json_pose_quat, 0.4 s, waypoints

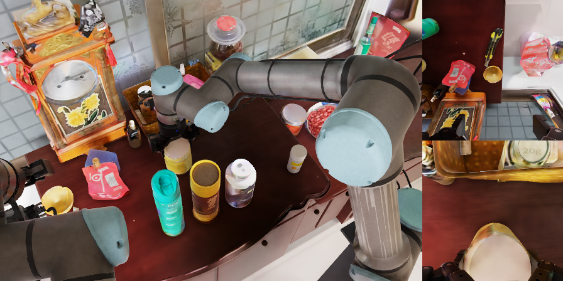R 500 33 94, 0 -1 -100, -9 -100 1, 81. L 381 402 427, 47 0 -88, 1 100 0, 87. Camera -98 252 1118, 47 -27 -84, -49 -87 0
{"right": {"position": [0.500, 0.033, 0.094], "rotation": [0.003, 0.999, -0.045, -0.002], "gripper": 0.081}, "left": {"position": [0.381, 0.402, 0.427], "rotation": [0.242, 0.005, 0.970, 0.000], "gripper": 0.087}}

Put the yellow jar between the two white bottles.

{"right": {"position": [0.485, -0.057, 0.167], "rotation": [0.001, 0.979, 0.203, 0.001], "gripper": 0.041}}
